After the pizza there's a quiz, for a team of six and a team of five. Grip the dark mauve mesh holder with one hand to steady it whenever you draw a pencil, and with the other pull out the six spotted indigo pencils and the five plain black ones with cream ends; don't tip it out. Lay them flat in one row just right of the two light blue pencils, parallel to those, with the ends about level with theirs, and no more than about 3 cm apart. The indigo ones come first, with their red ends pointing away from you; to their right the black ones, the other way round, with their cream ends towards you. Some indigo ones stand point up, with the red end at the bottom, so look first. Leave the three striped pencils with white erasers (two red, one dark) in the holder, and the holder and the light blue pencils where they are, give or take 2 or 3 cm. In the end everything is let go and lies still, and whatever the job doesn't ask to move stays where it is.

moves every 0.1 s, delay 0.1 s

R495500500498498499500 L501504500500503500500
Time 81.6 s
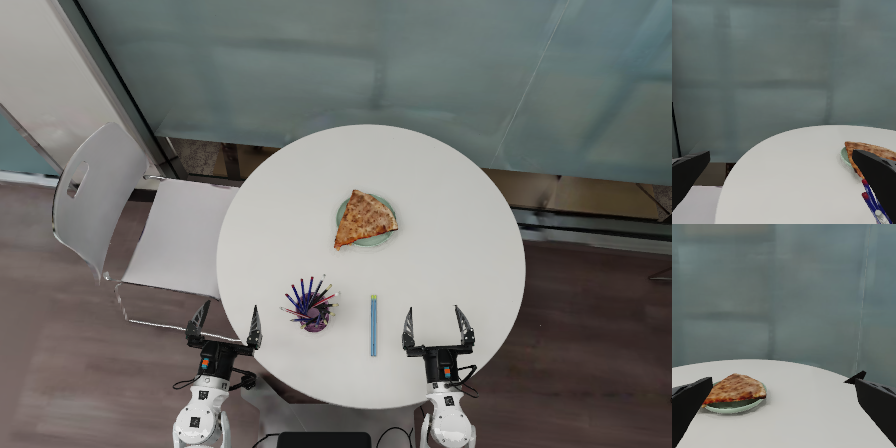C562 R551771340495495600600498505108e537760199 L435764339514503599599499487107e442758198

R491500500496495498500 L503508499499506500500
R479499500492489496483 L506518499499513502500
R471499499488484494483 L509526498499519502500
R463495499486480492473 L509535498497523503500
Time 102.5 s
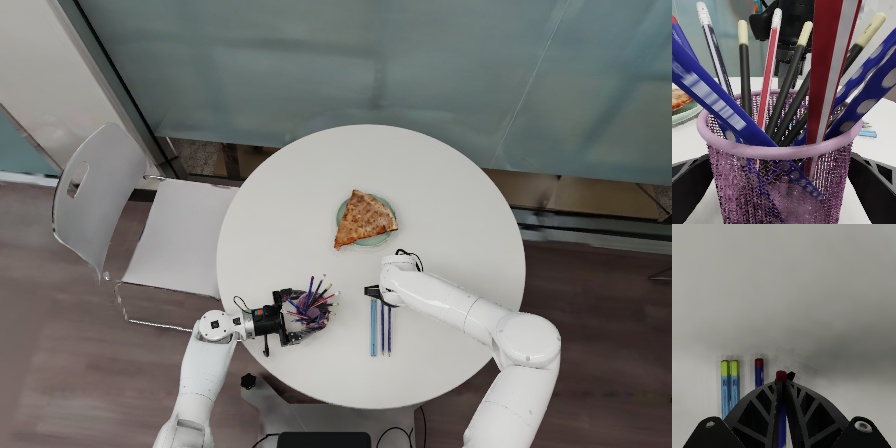C562 R531818360501599515600500496009e583718302 L481809349596516523523500403086e416767261

R501508499
R501504499
hold
R500501498
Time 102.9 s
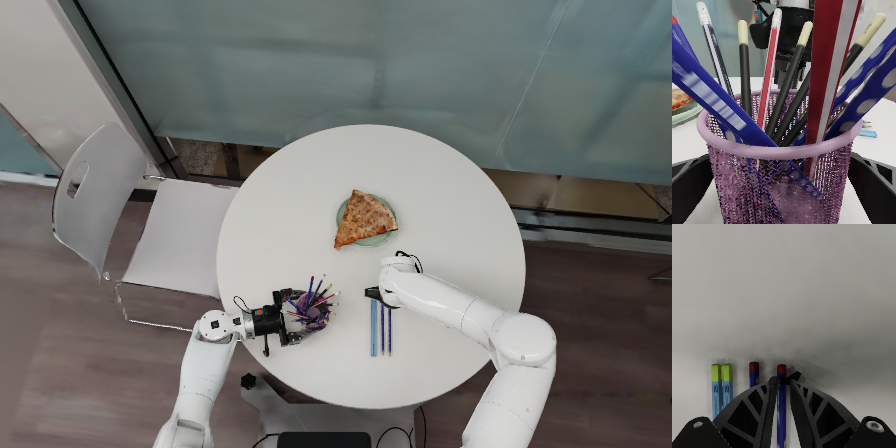C562 R531820360501599515600500496014e582719302 L481809349596516523523500403086e416767261

R500501498
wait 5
R498493499501500501500
R496484497501499502500
R486467490503496503505
R476454484504494505505
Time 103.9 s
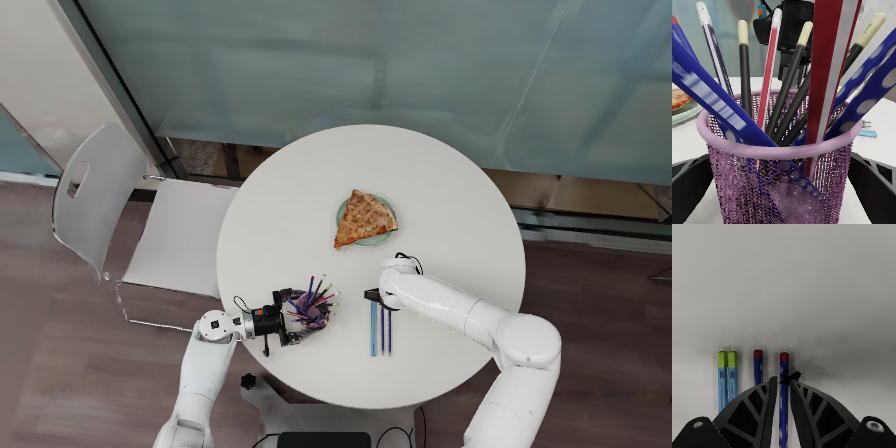C562 R529814357499599516600501499015e585716301 L481809349596516523523500403086e416767261

R467449477504493506500
R466449474504493505500
R465449472504493504500
R466449474504494504500
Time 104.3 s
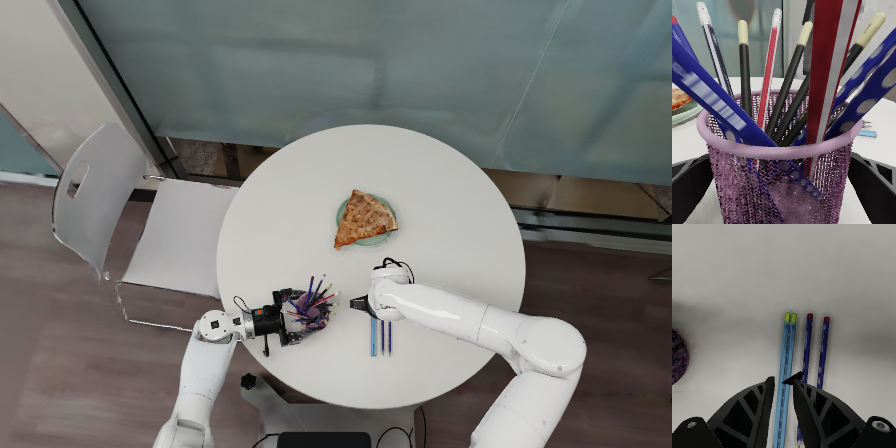C562 R516794346491598520599507508018e589709299 L481809349596516523523500403086e416767261

R465450476504495504500
R466452479504495504500
R471469487503496503500
R477486495502498502500
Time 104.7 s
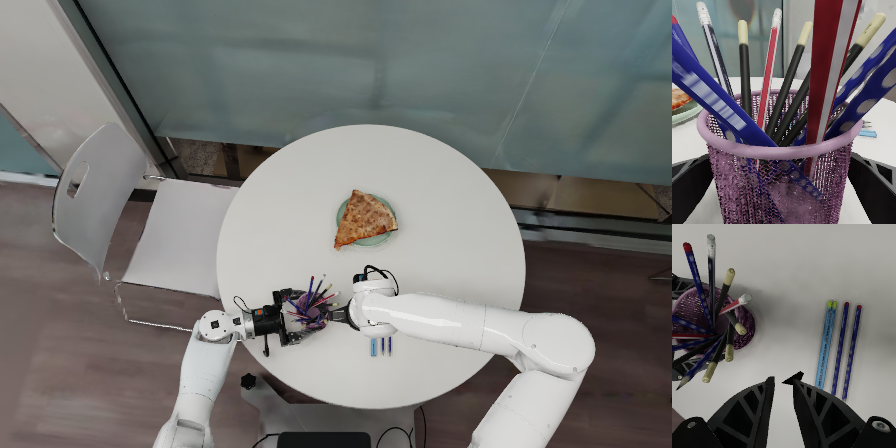C562 R503777337485596523598512514018e588704300 L481809349596516523523500403086e416767261

R488496498
R496497500
R500498501
R500498502
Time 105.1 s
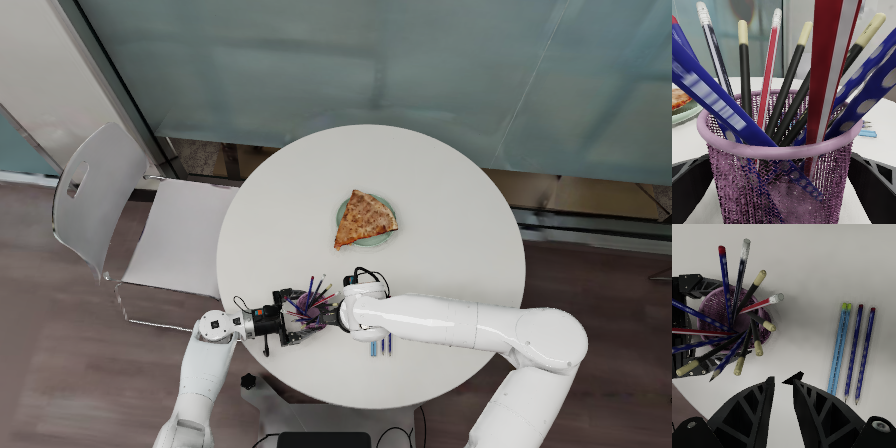C562 R500777336484596523598512515018e584703302 L481809349596516523523500403086e416767261

R499498502
R499498501
R500498501
R500498501
R499498501
R499498501
R499498502
R500498502
R500498501
R494499508502502500500
R490500514504503500500
R479501528508508499500
R471502539511514499500
R467504541513515499500
